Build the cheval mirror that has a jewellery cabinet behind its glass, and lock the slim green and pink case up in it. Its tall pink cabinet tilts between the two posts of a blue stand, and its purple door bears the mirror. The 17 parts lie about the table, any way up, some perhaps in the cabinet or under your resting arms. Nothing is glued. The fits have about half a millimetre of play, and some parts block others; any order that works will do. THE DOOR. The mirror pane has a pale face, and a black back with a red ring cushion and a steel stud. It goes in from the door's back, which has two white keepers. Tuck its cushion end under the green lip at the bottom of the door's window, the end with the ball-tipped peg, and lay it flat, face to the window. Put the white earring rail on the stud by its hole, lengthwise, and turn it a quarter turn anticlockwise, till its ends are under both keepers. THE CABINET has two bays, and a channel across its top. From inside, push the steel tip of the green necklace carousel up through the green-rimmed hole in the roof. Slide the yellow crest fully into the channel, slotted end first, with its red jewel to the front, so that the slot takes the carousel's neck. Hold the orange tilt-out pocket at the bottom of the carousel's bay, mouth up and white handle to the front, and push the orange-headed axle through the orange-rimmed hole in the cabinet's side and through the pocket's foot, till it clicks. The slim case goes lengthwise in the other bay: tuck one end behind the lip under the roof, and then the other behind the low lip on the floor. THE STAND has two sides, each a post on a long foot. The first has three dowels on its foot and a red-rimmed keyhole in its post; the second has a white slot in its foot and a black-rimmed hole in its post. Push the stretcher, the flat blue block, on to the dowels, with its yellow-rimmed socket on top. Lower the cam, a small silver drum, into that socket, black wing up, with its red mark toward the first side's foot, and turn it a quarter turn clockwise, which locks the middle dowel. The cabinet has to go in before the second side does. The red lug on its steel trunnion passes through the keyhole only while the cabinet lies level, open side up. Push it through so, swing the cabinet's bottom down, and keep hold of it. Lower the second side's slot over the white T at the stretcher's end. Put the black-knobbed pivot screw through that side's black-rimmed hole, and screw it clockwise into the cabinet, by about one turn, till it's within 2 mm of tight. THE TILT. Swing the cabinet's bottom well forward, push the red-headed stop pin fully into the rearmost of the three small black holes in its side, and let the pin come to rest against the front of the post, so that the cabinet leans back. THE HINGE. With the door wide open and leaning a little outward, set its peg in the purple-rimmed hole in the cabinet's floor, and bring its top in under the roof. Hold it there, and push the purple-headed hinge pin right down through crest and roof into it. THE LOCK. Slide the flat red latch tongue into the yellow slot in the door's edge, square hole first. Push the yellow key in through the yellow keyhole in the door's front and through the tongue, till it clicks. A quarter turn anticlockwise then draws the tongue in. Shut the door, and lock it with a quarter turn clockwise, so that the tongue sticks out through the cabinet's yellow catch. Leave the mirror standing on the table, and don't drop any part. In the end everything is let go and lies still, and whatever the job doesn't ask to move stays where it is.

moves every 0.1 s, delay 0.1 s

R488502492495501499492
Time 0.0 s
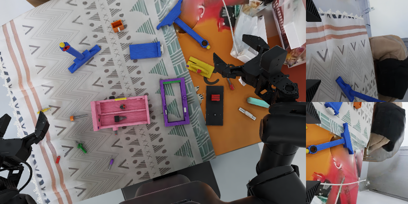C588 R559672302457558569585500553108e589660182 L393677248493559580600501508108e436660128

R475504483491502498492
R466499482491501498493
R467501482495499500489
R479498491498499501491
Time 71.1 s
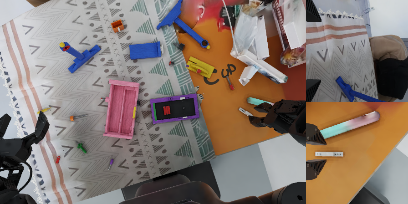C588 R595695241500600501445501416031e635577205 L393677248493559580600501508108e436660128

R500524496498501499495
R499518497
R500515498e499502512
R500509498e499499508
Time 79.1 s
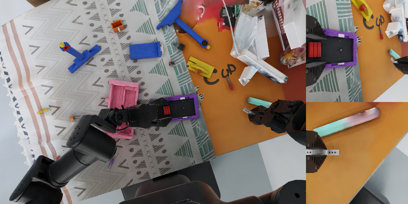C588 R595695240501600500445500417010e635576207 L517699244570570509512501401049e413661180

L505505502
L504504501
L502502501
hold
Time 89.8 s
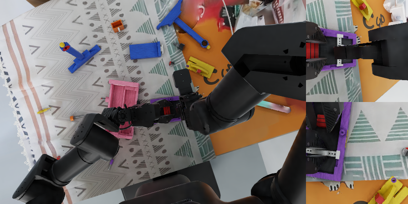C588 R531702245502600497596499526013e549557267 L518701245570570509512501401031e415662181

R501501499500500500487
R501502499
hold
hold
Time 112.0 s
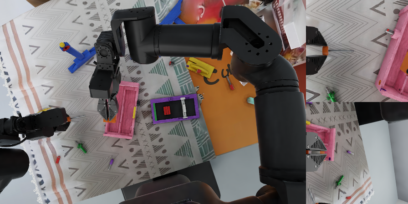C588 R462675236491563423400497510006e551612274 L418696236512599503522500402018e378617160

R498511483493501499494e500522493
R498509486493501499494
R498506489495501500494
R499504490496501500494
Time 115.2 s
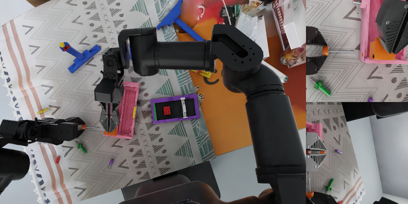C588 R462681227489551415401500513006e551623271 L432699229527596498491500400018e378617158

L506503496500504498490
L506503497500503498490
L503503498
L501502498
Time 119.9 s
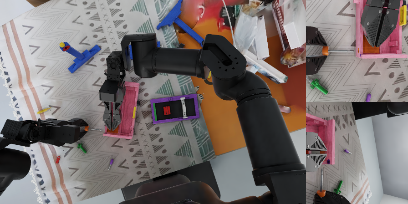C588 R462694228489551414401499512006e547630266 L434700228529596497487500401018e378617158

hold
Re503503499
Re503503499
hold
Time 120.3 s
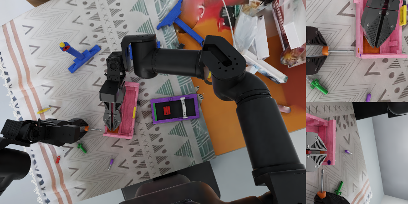C588 R462694227489551414401499512006e547630266 L434700228529596497487500401018e378617158

hold
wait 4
L503501500500500501490
L505501499
L507500498500500501490
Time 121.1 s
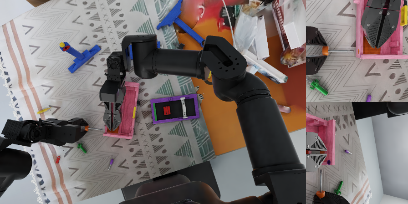C588 R462694227489551414401499512006e547631266 L435700228528596497487500401018e378618158

L503500499
L502500499
hold
hold
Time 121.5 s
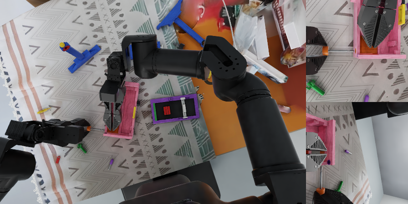C588 R462694227489551414401499512006e547631266 L436700227527596497487501401018e378619158

L500499499
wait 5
L501499500
L503500500
L505500500
L506500500
L506500500
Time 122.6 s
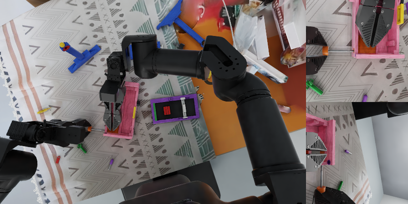C588 R462694227489551414401499512006e547631266 L437700227527596497488500401018e379620158

L506500500
L505499499
L505499499
L504500500
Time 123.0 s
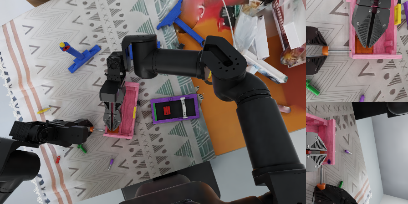C588 R462694227489551414401499512006e547631266 L439700227527596497488500401018e379621159

L503500500
hold
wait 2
L507500499
L514500498
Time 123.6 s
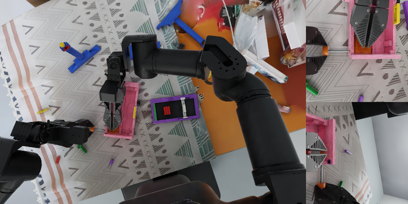C588 R462694227489551414401499512006e547631266 L440700227527596497488500401018e380623159

L518499497
L519500497499500500490
L512500498
L511500498
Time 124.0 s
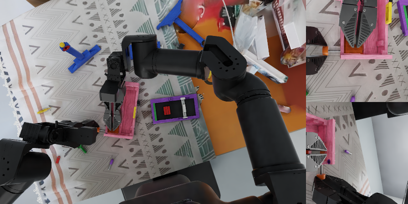C588 R462693227489551414401499512006e547631266 L445700226526596497488500401019e381627160

L511500498
L511500498
L509500498
L509500498
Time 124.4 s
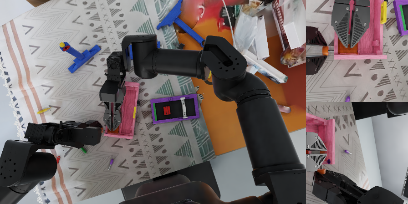C588 R462693227489551414401499512006e547631266 L448700226526597497488500401019e382629161

L510500498
L511500498
L510500498
L506500498
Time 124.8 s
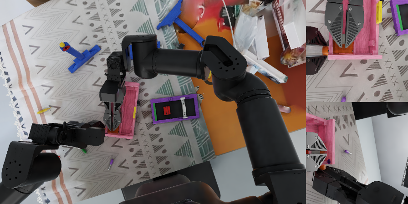C588 R462693227489551414401499512006e547631266 L451700226526597497488500401019e383631162

L504500499
L504500499
L504500499
L504500499
L504500499
L504500499
L504500499
L504500499
L504500499
L504500499
L504500499
L504500499
L502500499
L499500500499500500490
L500500500499500501514
L501500500500500500510
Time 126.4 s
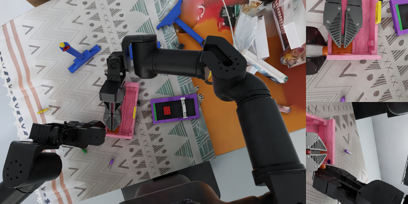C588 R462694227489551415401499513005e547631266 L450700226525597496488499401019e383632163

L501500500500500500508
hold
hold
hold
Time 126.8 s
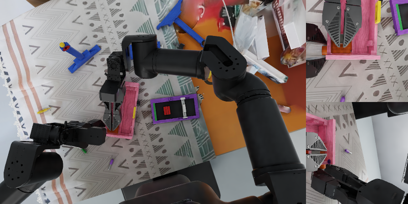C588 R462694228489551415401499513005e547631266 L451700225525597496488499401027e383632163

hold
L498491500
L495482501
L491471503
L490465504
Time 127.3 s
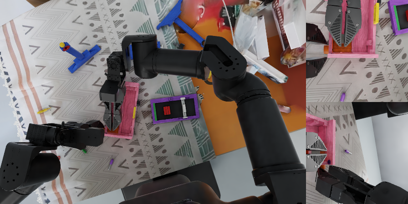C588 R462694227489551414401499512006e547631266 L449693225526597494488497401027e382630163

L493477504
L497492504
hold
hold
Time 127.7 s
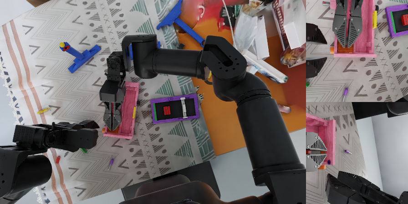C588 R462694227489551414401499512006e547631266 L448687226525597496488499401027e381627163

hold
R500500500500501500514
R500500500500501500510
R500501501500500500508
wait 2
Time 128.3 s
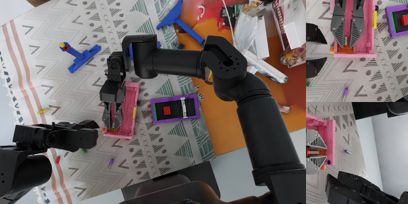C588 R462694228489551415401500513015e547631266 L448687226525597496488499401027e381627163

hold
hold
R501495508
R502490515
R501484527
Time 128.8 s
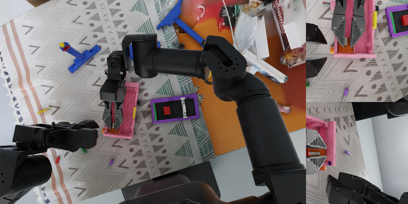C588 R463692230490550414401500512015e547630266 L448687226525597496488499401027e381627163

R503481534
R501488523
R499495509
hold
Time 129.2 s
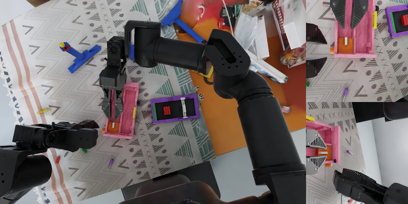C588 R463688238489551414401500512015e547628267 L448687226525597496488499401027e381627164

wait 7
L492492509501506504500
L484484519502513509500
L481482523503515511500
L482484520503514511500e497491526
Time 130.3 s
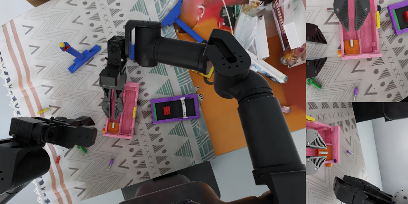C588 R463687238489551414401499513015e547628267 L442682231514599494474498403027e381627170

L482487513502513511500e495485521
L480488508501514512500
L479491503500514513500
L480493499500513513500
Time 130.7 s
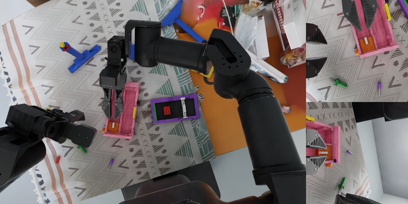C588 R463687238489551414401499513015e547628267 L435678235496600495456494410027e380622176

L477495490499514513500
L477497483499515512500
L485504474500513507500
L494510467501512502500
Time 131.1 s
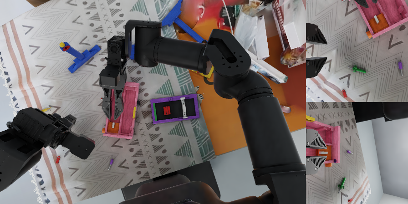C588 R463687238489551414401499513015e547628267 L426677229480598498441486420027e377613174

L499512466500511500500
L504514466501510498500
L509517467503509495500
L510517468502508495500
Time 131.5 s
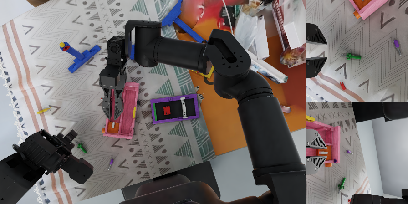C588 R463687238489551414401499513015e547628267 L427682217483598505430491429027e375607162

L507511478500505497500
L507509482500504498500
L507509484502504498500
L508509482501504497500
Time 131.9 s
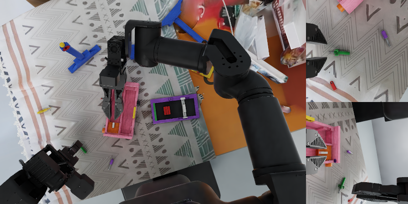C588 R463687238489551414401499513015e547628267 L429686210487599508425496434027e376603154

L507508485500503498500
L505507488500503499500
L505505490
L504504491500502498500
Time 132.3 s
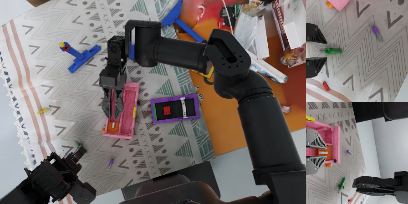C588 R463687238489551414401499513015e547628267 L431689206488599510423497437027e376600150

L504504492
L503504492
L504504492500501499500
L503503494
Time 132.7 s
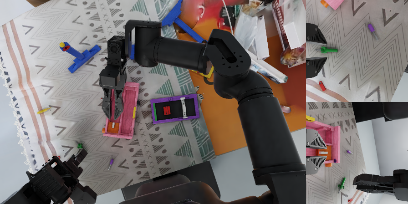C588 R463687238489551414401499513015e547628267 L432690204490599511422499438027e377599148

L502502495
L502501498
L502500498
L502500498
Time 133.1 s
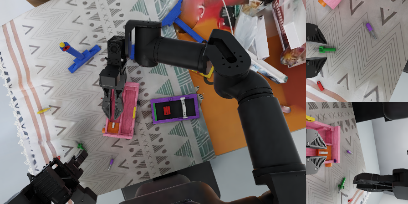C588 R463687238489551414401499513015e547628267 L432690203490599511422499438027e377599148

L502500498
L501501499
L501501499
L501501498
L501501498
L501500498
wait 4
L501514501500501499496
L500528503
L499529500499500499494
L499524499
L498519500
